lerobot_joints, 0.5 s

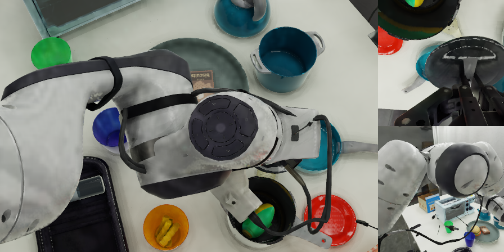R joints -21 41 13 -99 6 165 -27, 764 -111 141, 44 8 -89, -16 99 1, 11. Camera 485 -282 918, 20 32 -93, 85 -53 0
{"j1.pos": -21.1, "j2.pos": 41.5, "j3.pos": 13.1, "j4.pos": -98.8, "j5.pos": 5.7, "j6.pos": 164.6, "j7.pos": -26.7, "grip.pos": 13}

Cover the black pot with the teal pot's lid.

{"j1.pos": -30.0, "j2.pos": 35.2, "j3.pos": 17.1, "j4.pos": -109.5, "j5.pos": 8.4, "j6.pos": 169.3, "j7.pos": -32.1, "grip.pos": 0}
